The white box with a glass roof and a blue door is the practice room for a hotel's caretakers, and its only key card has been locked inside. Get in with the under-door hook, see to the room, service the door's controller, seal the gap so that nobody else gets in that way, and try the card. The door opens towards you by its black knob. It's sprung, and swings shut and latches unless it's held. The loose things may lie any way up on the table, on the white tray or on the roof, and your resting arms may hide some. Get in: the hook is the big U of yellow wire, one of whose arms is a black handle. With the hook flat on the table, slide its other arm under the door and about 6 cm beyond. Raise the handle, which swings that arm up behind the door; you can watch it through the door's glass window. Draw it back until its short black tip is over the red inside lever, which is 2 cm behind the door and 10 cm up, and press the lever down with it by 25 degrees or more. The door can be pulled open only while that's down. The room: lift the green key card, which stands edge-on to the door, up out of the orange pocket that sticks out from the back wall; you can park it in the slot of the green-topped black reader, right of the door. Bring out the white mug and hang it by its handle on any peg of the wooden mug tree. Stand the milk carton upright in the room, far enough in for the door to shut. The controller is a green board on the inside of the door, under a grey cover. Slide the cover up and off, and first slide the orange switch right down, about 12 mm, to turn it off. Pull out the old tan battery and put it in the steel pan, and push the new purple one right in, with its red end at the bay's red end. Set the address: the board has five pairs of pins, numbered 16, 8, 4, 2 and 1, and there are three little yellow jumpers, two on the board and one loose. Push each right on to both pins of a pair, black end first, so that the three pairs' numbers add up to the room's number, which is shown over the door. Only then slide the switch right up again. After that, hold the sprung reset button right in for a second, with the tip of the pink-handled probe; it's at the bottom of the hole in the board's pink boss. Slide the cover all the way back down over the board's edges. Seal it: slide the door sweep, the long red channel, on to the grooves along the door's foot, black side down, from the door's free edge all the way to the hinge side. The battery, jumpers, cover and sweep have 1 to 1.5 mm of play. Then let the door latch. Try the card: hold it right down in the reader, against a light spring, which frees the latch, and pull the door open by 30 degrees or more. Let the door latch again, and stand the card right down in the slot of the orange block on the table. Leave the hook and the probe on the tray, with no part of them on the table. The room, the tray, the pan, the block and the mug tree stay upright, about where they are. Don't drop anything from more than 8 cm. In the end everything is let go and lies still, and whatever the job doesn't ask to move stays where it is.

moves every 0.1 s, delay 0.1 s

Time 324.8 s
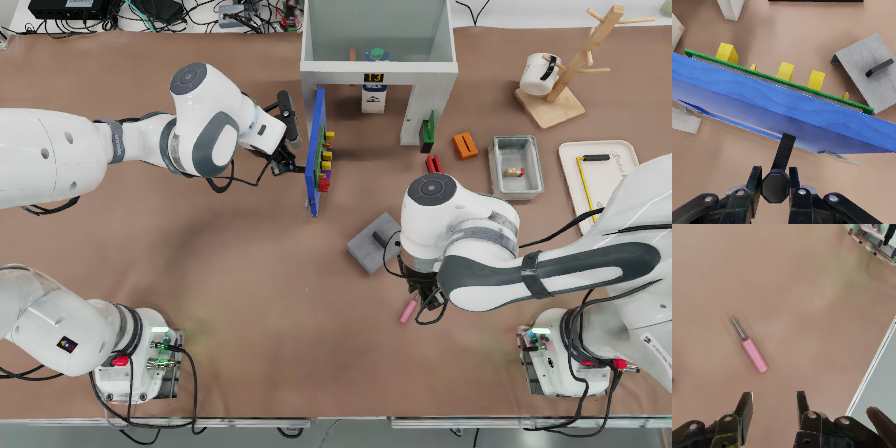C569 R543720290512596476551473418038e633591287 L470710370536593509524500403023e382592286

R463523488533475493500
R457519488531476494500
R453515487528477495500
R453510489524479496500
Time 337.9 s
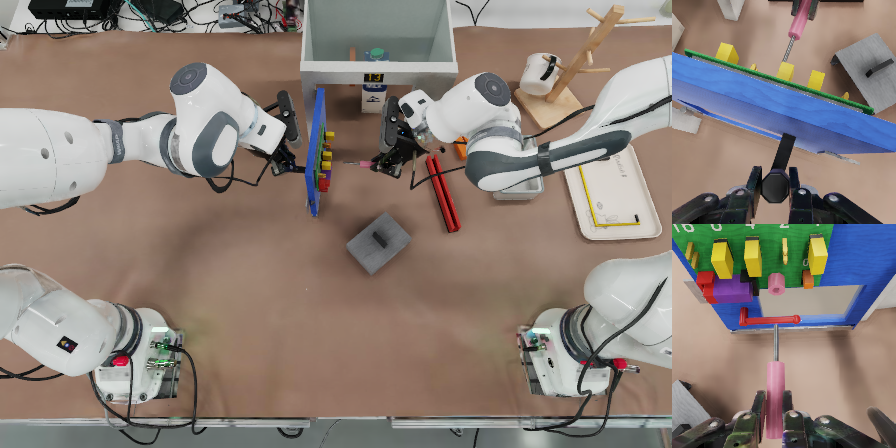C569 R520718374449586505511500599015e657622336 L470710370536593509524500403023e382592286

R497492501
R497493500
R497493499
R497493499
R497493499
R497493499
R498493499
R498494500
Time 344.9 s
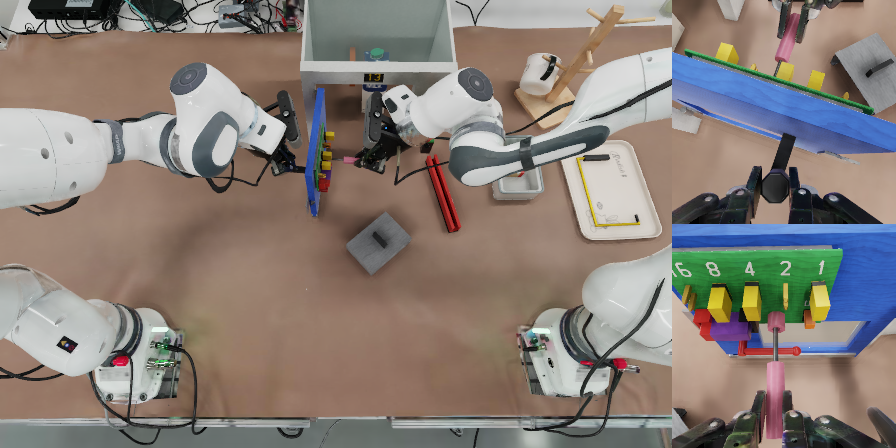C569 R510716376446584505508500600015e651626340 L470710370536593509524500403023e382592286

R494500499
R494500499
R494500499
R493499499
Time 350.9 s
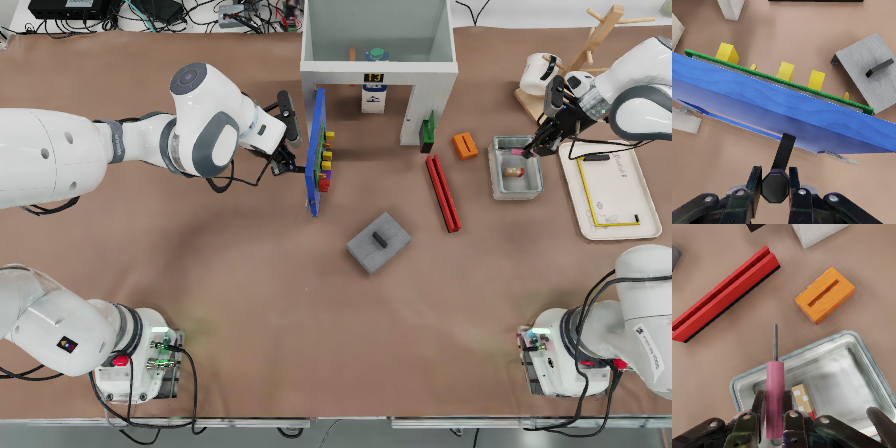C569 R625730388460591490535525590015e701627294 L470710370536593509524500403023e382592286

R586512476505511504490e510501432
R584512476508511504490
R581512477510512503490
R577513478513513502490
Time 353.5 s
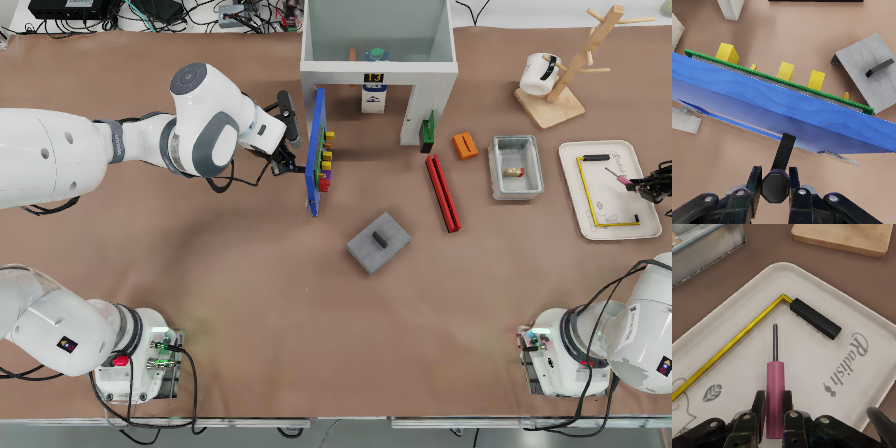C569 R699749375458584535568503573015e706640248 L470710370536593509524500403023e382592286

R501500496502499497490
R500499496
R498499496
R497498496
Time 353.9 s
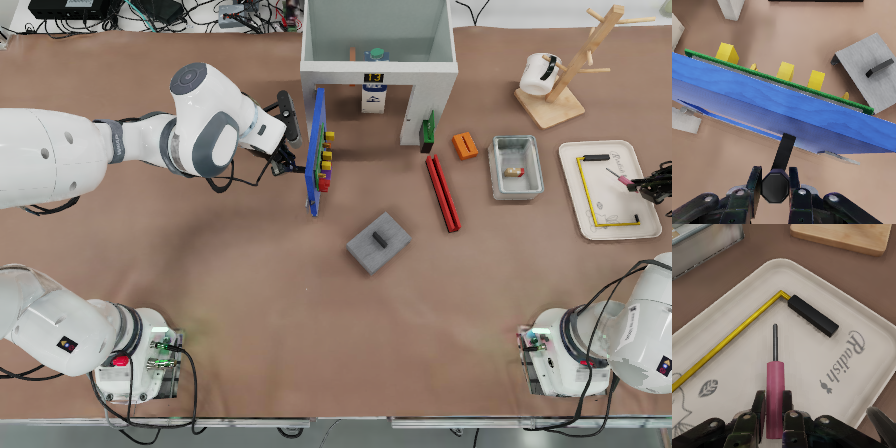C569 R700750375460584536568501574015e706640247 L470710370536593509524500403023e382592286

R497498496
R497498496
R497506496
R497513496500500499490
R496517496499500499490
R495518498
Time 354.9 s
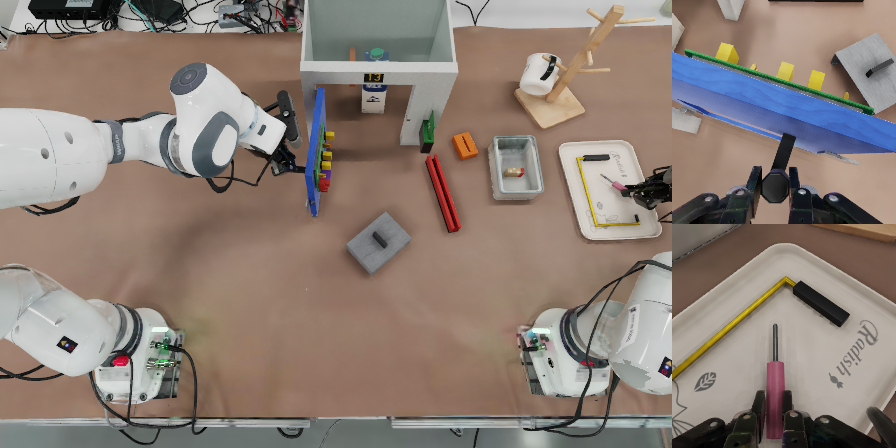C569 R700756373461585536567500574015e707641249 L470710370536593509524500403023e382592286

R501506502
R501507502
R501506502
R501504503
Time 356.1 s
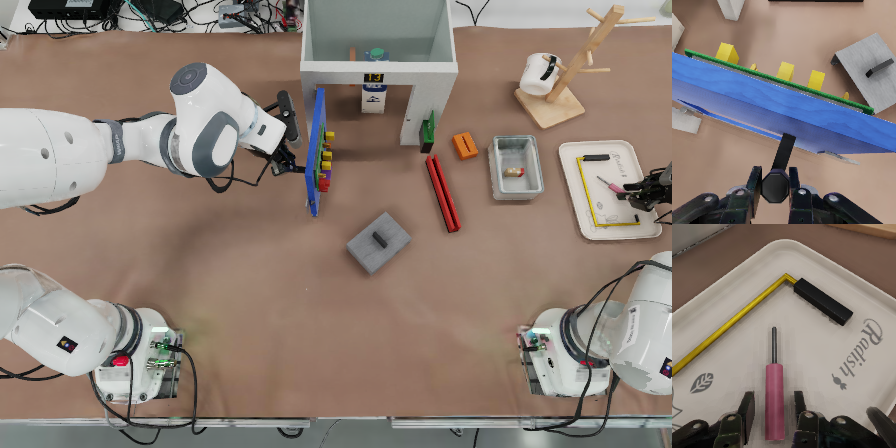C569 R699757374461585536567500574034e707642249 L470710370536593509524500403023e382592286

R503501501
R503501501
R503501501
R506495498
R508488495
R510476491497500499500
R511465486495499499500
R492468490485497498500
R474475496475496497500
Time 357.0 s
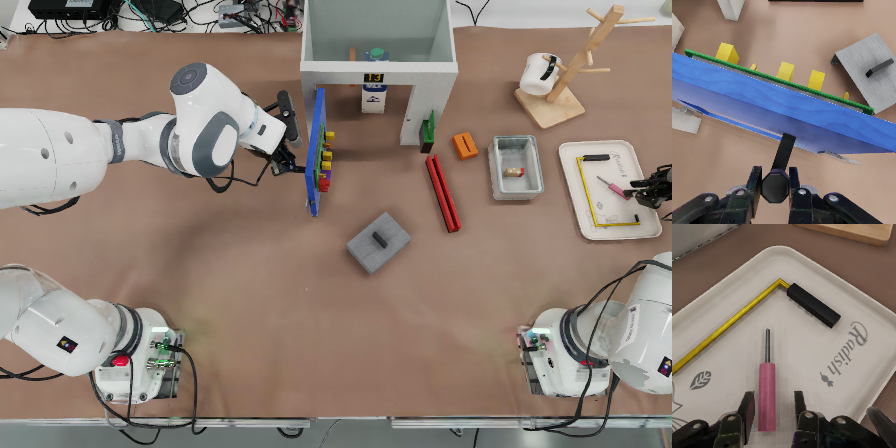C569 R702751374461585535567500574034e706639251 L470710370536593509524500403023e382592286

R458485504468495495500e485440577
R452491511464495493500e483440596
R453492514464495490500
R456491514465496489500
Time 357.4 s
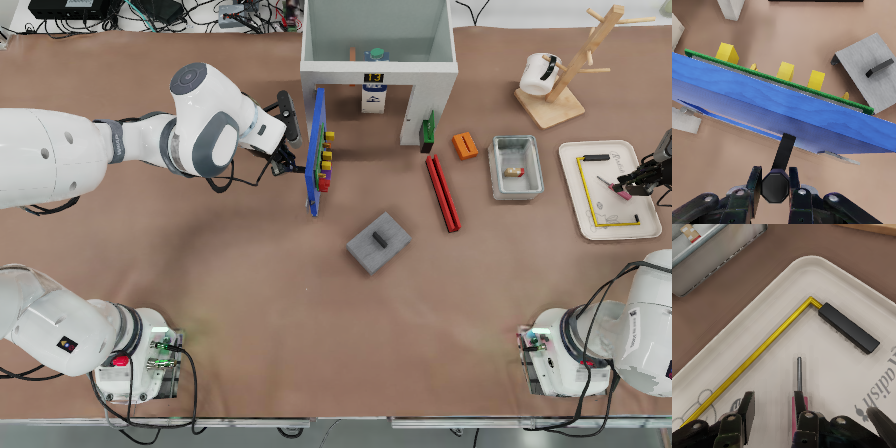C569 R688749376460591512563518576034e705632263 L470710370536593509524500403023e382592286

R455488511468497488500
R452486507471499488500
R444482504475501487500
R438478502477502486500
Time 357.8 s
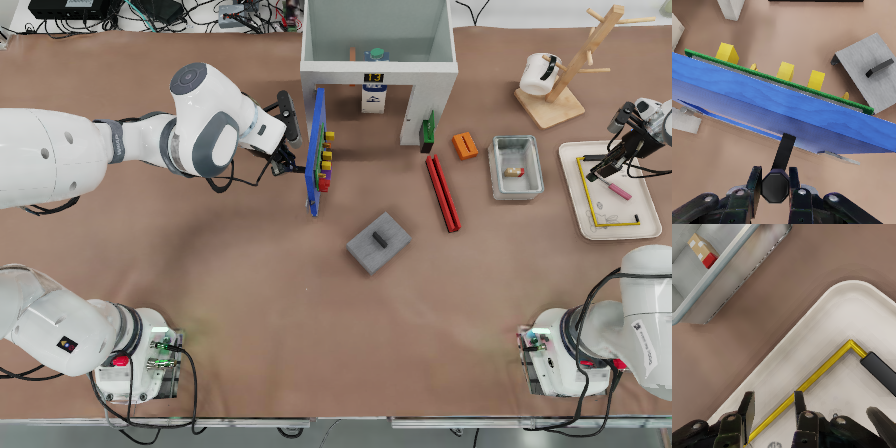C569 R668746382471593479562535570034e698623291 L470710370536593509524500403023e382592286

R431472498481503484500e444465552
R426467495483504483500e436462546
R425463492487504481500
R426461489490504479500
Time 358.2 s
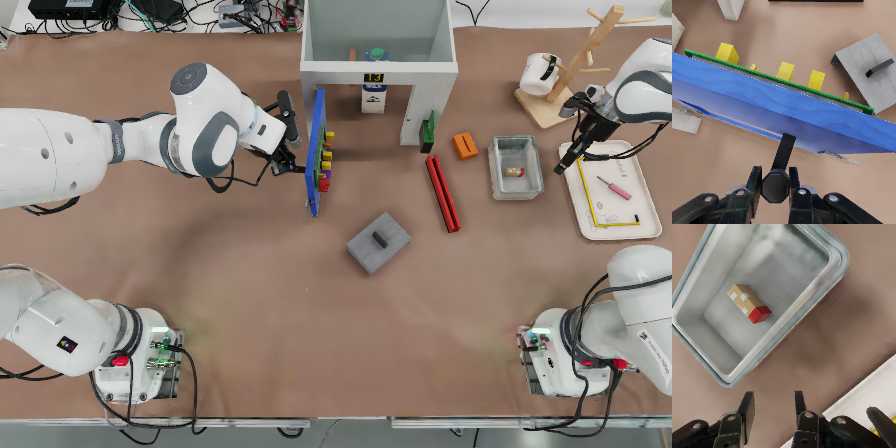C569 R646742383480592466567538563034e688618306 L470710370536593509524500403023e382592286

R427462485494504480500
R428464481496504482500
R429470475499504485500
R429476470500503487500e440468494
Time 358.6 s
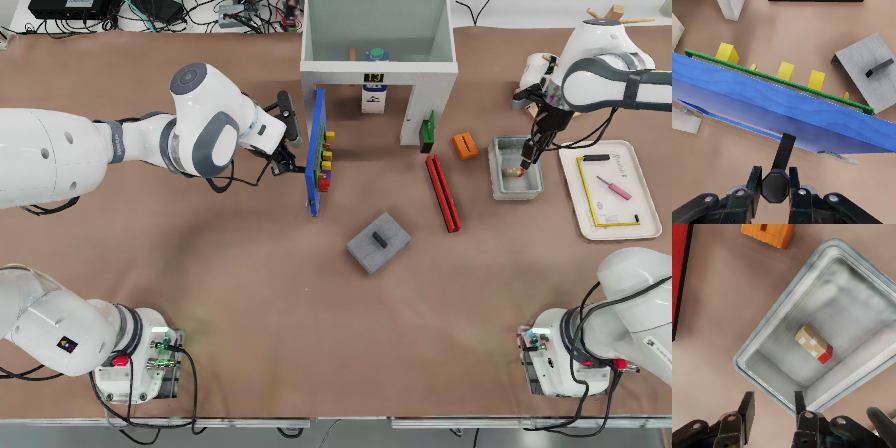C569 R621732382495592462575529560034e672610314 L470710370536593509524500403023e382592286

R430482464502503490500e442469487
R430486462504502492500
R430491459508502494500
R431495456510502495500
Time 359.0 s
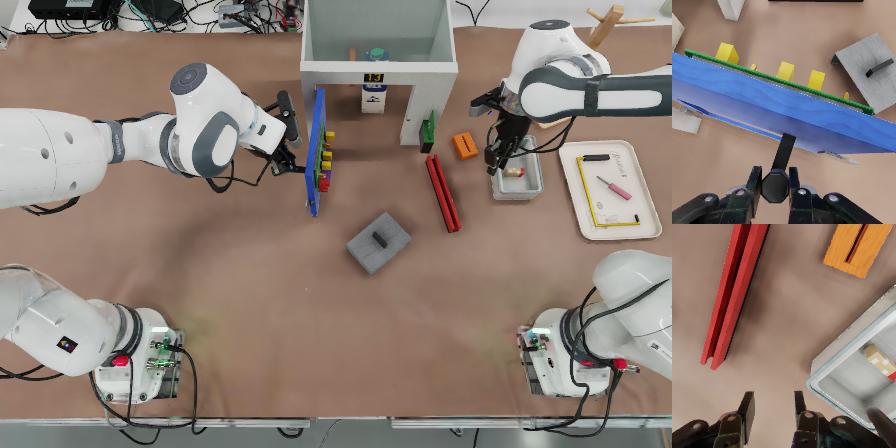C569 R593726372501594465577522560034e658604313 L470710370536593509524500403023e382592286

R431499454511502496500
R433503453511501497500
R433504454512501498500e445478468
R433505456512501498500e442480467
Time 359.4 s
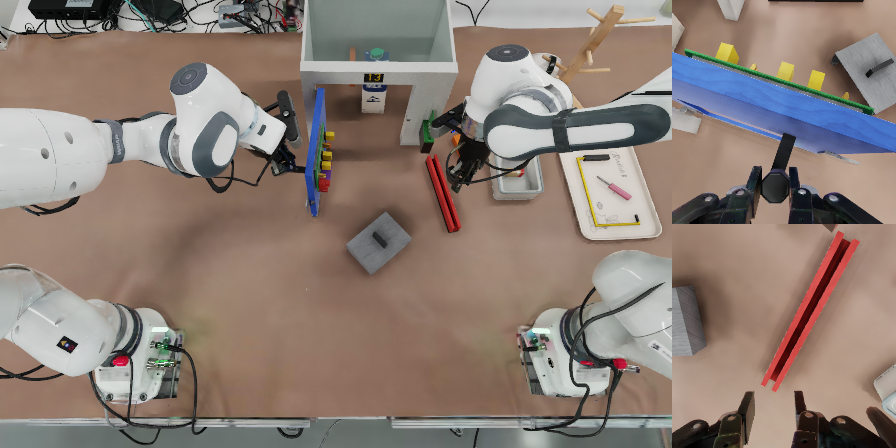C569 R569725359500597476576515563034e647598308 L470710370536593509524500403023e382592286

R435505459512502498500
R438506463512502497500
R444506469512502497500
R449505474511502497500
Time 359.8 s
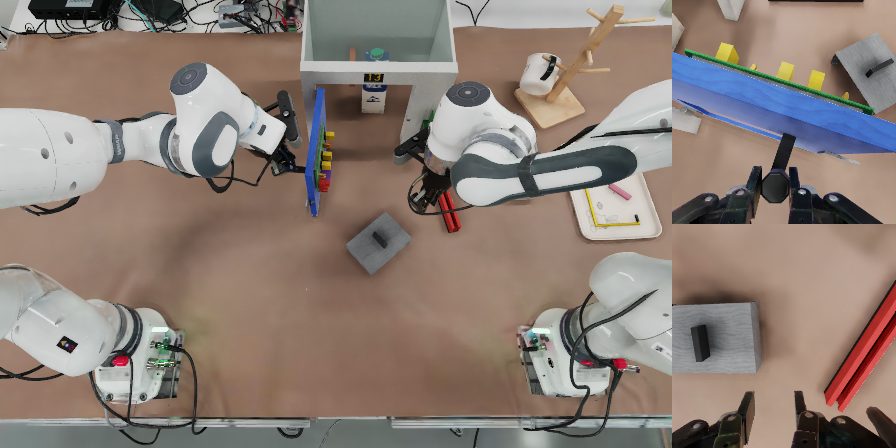C569 R547726345499599485575510565034e634595302 L470710370536593509524500403023e382592286

R457505481510502497500
R463503488510502498500
R469499494509502499500e478501493
R474498496507502500500
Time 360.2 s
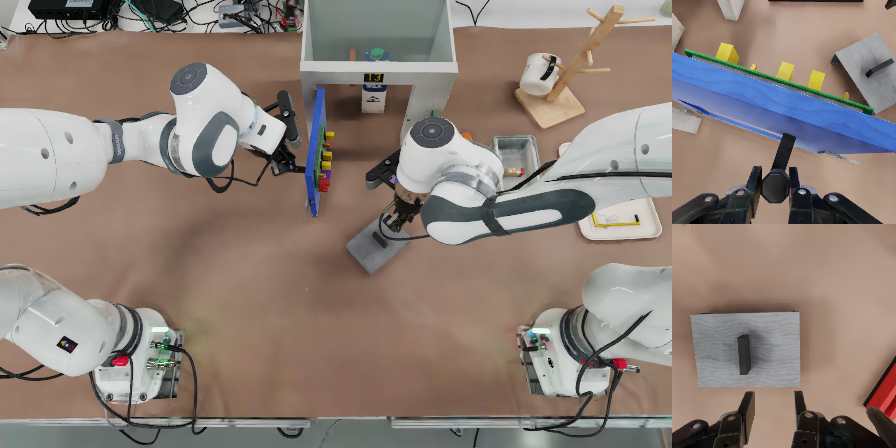C569 R536728338500600493575505566034e623594296 L470710370536593509524500403023e382592286

R480499499505502500500
R482501498503502500500
R483504496
R483507495500502501500
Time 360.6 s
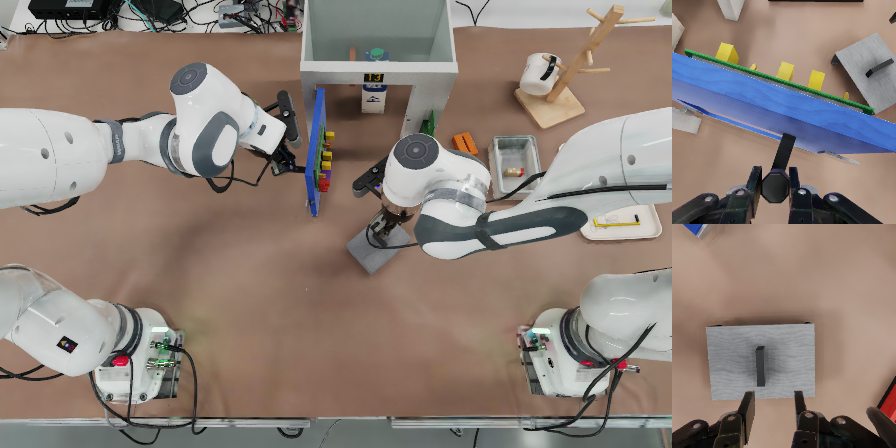C569 R530728336501600501575499566034e620595297 L470710370536593509524500403023e382592286

R486510496
R489513497
R491514499
R493514500
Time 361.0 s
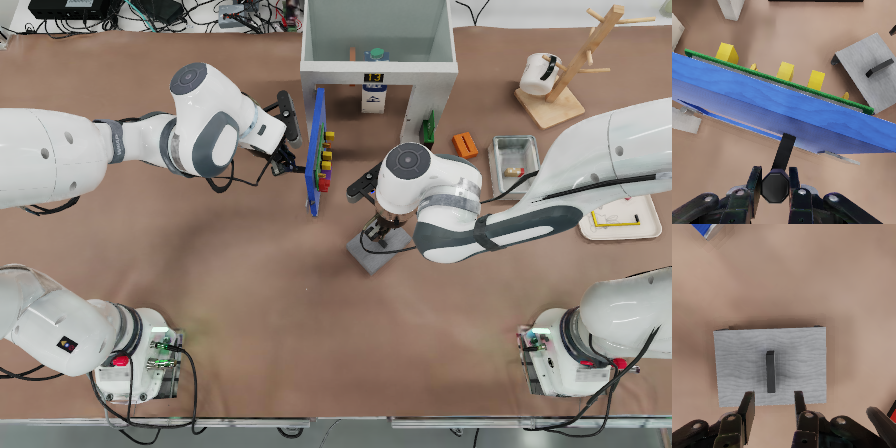C569 R528731335501600501575499566034e619596302 L470710370536593509524500403023e382592286

R493509500
R494505501
R495501502
R495499503
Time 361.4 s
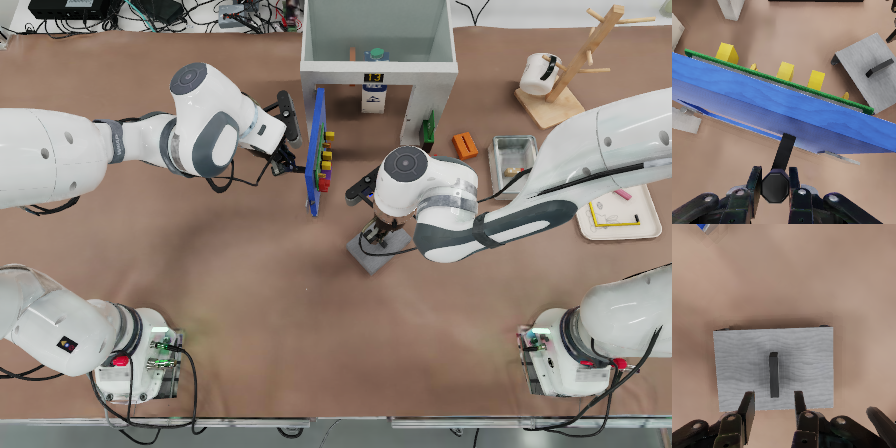C569 R527734334500600499575500566034e619598306 L470710370536593509524500403023e382592286

R496499503
R497499503
R497499503
R497499503
R497499503
R497499503
R497499503
R497500502
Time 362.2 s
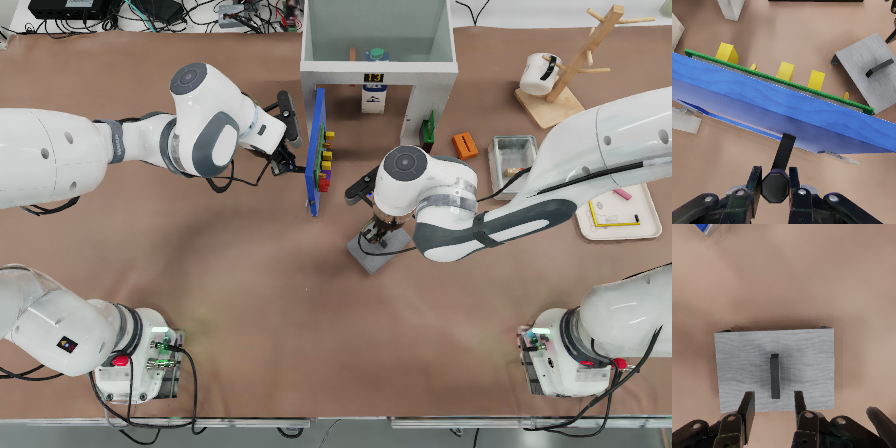C569 R527734335500600500576500565034e619598306 L470710370536593509524500403023e382592286

hold
hold
hold
hold
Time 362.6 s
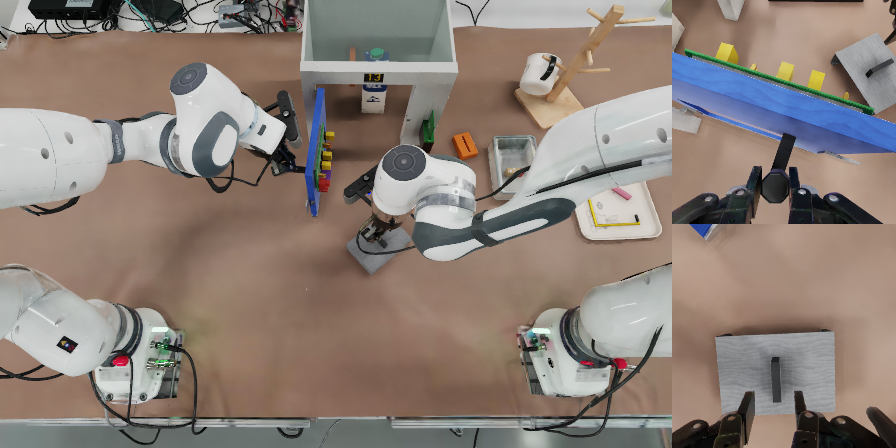C569 R526734335500600500576500565034e618599307 L470710370536593509524500403023e382592286

R501504500
R501508500
R501509499
R500509499
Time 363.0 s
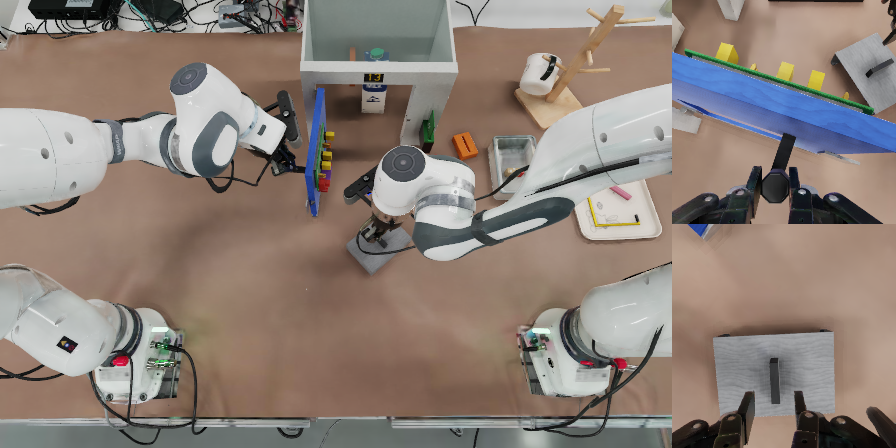C569 R526735335500600500576500565034e618599308 L470710370536593509524500403023e382592286

R499505499
R498502500
R498500500
hold
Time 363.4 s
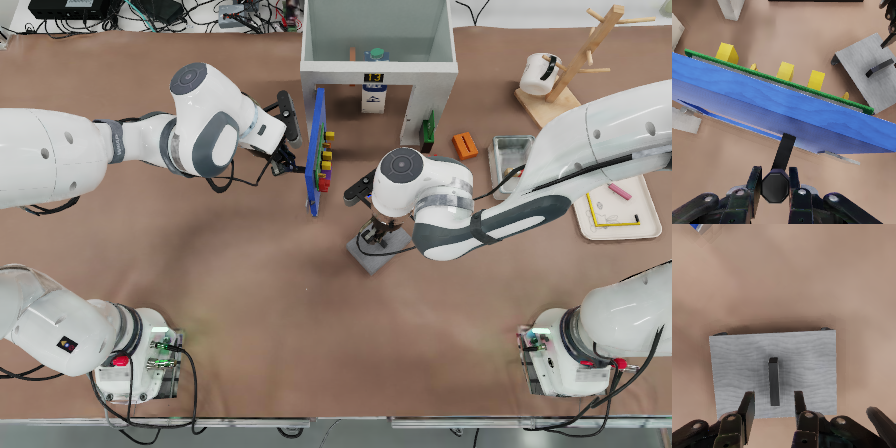C569 R526737335501600499576500565034e618600310 L470710370536593509524500403023e382592286

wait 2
R498507501500499501500
R497515501500498502500
R497522500
R497526498498499502500
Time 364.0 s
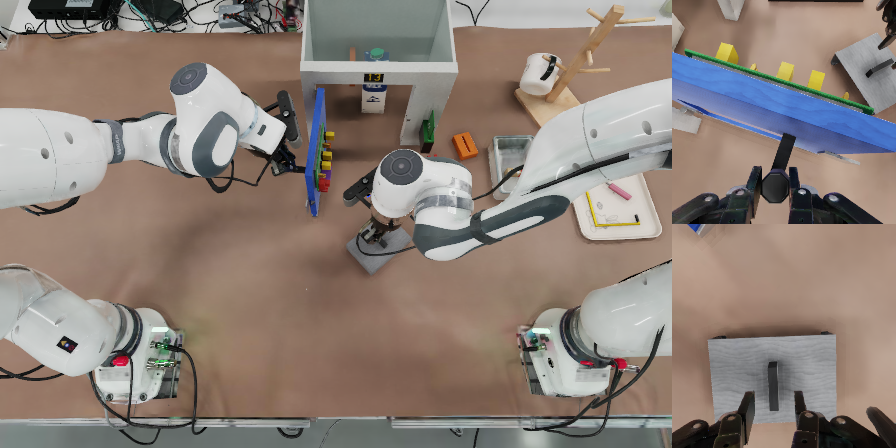C569 R526739336500600501575499566034e617601312 L470710370536593509524500403023e382592286

R497525497498499502500
R497522497
R497518498
R497514499
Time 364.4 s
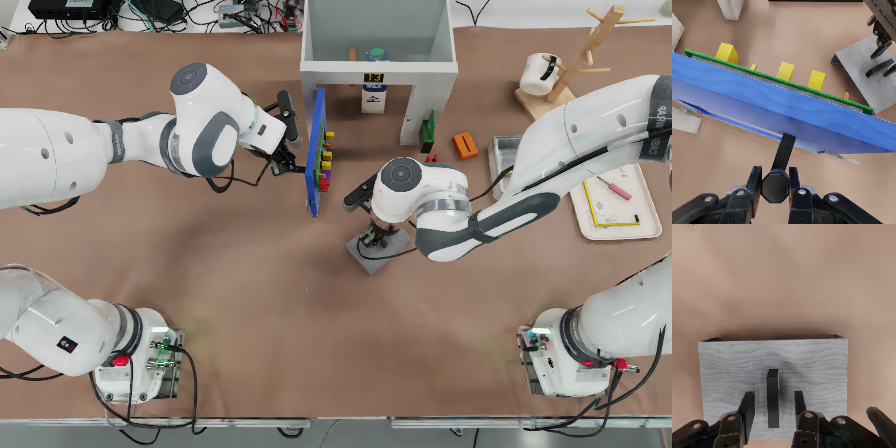C569 R526746335499600500575501566034e615604316 L470710370536593509524500403023e382592286

R497510500
R498507500
R498504500
R498501500
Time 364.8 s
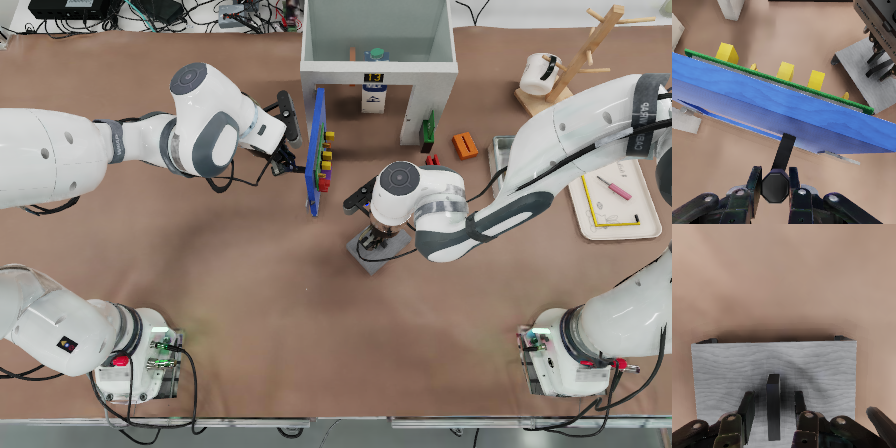C569 R526750335499600499575501566034e614607319 L470710370536593509524500403023e382592286

hold
hold
hold
hold
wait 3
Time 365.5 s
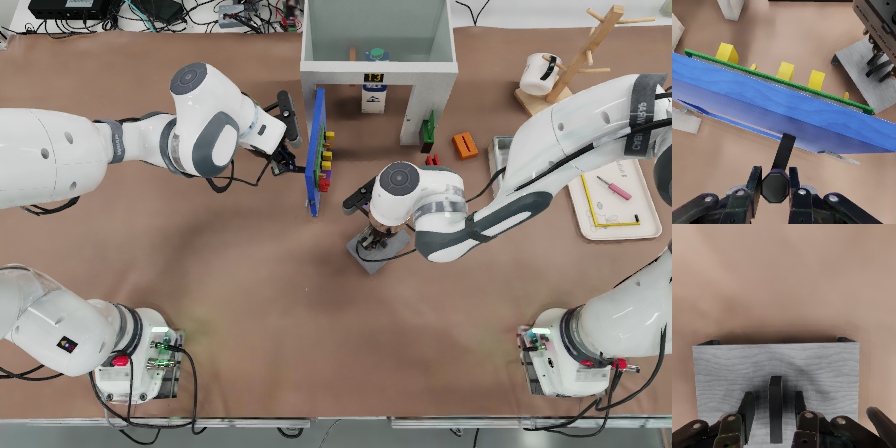C569 R525750335498600499575502566034e614607319 L470710370536593509524500403023e382592286

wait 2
R501500501500500500466
R501500500500500500466
R501500500500500500467
R501500500500500500483
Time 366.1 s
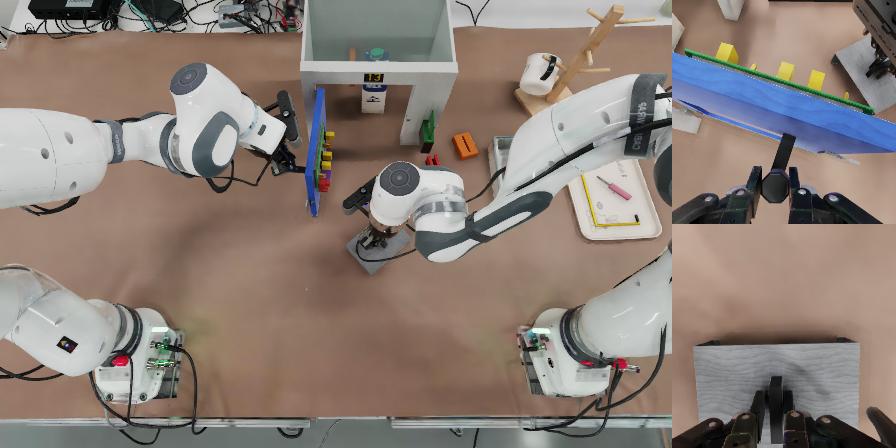C569 R525750335498600499575502566010e614607319 L470710370536593509524500403023e382592286

R501500500500500500490
R501500500500500500490
R501500500500500500490
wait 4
R501491500
R501481500
R500465500498502499490
R501451500497504498490
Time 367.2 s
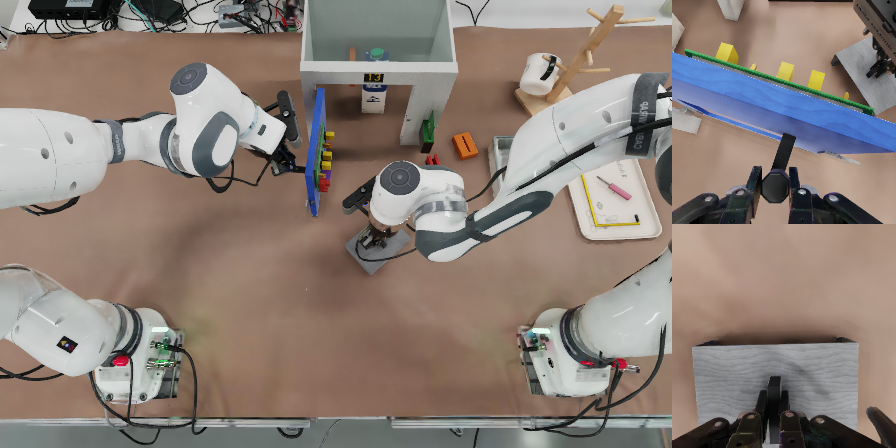C569 R524749335497600499575503566010e615606319 L470710370536593509524500403023e382592286

R499433501492512495490
R496420501487520493490
R491412500481528492490
R486408499477532492490
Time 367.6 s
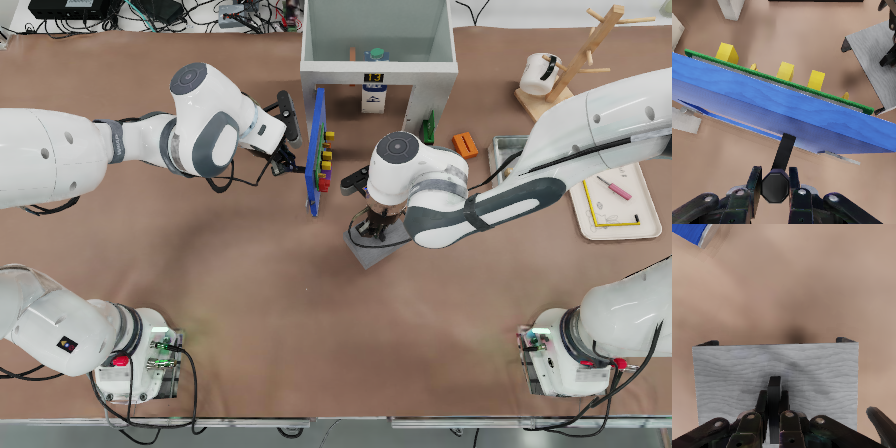C569 R523732335499599489585506552010e619602314 L470710370536593509524500403023e382592286

R485411498473535493490
R485414497471537495490
R489422498470537498490e511498500
R493428500470537501490
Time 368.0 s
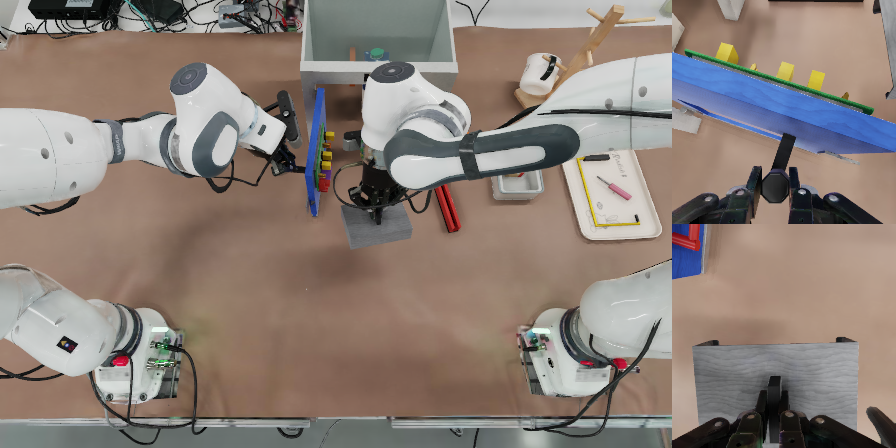C569 R519708338498594467598508516010e622600311 L470710370536593509524500403023e382592286

R500438502471536504490
R506445505473535506490
R510453506477532507490
R513460506480529507490
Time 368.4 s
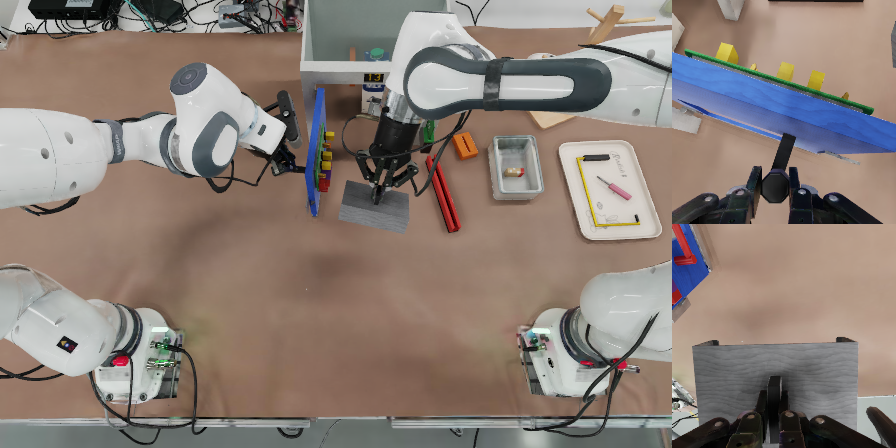C569 R519691342476581446596511475010e627599310 L470710370536593509524500403023e382592286

R514471505484526506490
R513479504486524506490
R510484506488524508490
R506487509489525509490
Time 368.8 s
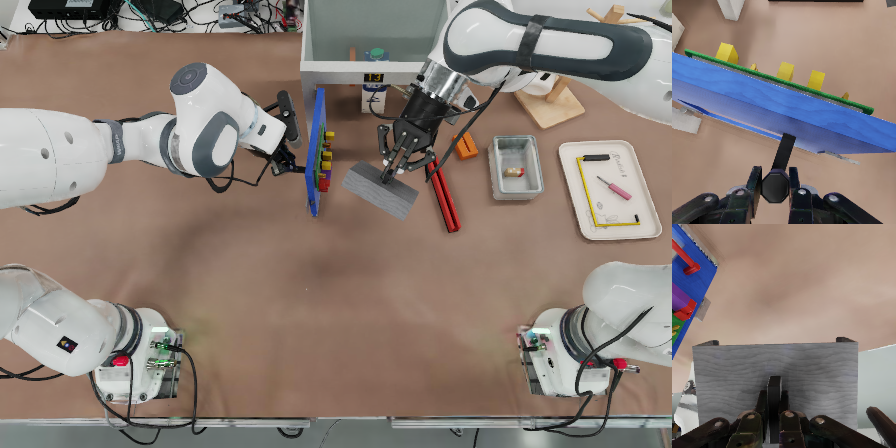C569 R523682346454566441583510446010e629595302 L470710370536593509524500403023e382592286

R501489514489527512490
R497490518489529514490
R490491522490531518490
R485491525490532520490
